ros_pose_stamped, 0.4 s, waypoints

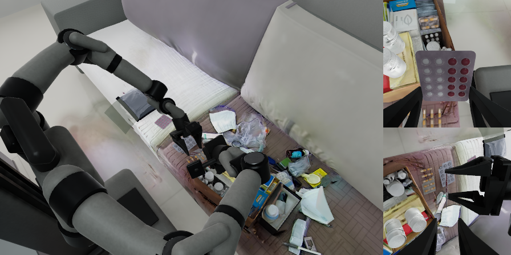R 368 -155 288, 3 60 -80, 12 79 60, 22. L 373 -80 199, -10 -74 -67, -99 10 4, 51. Camera 69 -431 1042, 36 43 -83, 77 -64 0
right_pose: {position: {x: 0.3683, y: -0.1555, z: 0.2876}, orientation: {x: -0.061, y: -0.946, z: -0.319, w: 0.002}}
right_gripper: {position: 0.0225}
left_pose: {position: {x: 0.3729, y: -0.0795, z: 0.1994}, orientation: {x: 0.619, y: -0.672, z: 0.258, w: 0.314}}
left_gripper: {position: 0.0509}

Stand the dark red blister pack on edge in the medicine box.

right_pose: {position: {x: 0.3746, y: -0.1134, z: 0.2277}, orientation: {x: -0.059, y: -0.946, z: -0.318, w: -0.004}}
right_gripper: {position: 0.0242}
left_pose: {position: {x: 0.3725, y: -0.0786, z: 0.1991}, orientation: {x: 0.619, y: -0.672, z: 0.258, w: 0.314}}
left_gripper: {position: 0.0468}
